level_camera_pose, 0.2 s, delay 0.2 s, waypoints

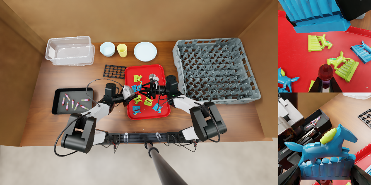R 19 744 262, -97 21 13, 22 52 82, 54. L -21 800 236, 88 40 27, 33 -9 -94, 10. Camera 895, 0 95 31, 100 0 0
R505686316403521513522552582054 L495700309588540527533491406010

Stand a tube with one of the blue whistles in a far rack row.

R504683317403519513521552583040 L496695311589536528530498405003
